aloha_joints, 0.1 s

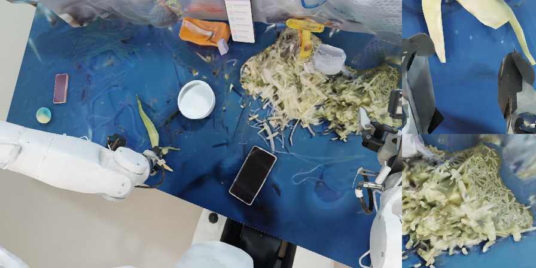R joints -88 -75 91 -127 -75 1 63, 463 -245 240, 82 11 -56, 14 -99 0, 120. L joints -21 -47 63 -130 -135 11 59, 222 306 103, 8 31 -95, 94 -34 -3, 35. Camera 333 -126 775, 0 41 -91, 26 -88 -40
[-0.359, -0.819, 1.106, -2.262, -2.354, 0.184, 1.036, 0.29, -1.544, -1.312, 1.590, -2.210, -1.308, 0.012, 1.099, 1.00]

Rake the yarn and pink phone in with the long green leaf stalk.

[-0.319, -0.832, 1.109, -2.272, -2.342, 0.130, 1.071, 0.28, -1.544, -1.312, 1.590, -2.210, -1.308, 0.012, 1.099, 1.00]
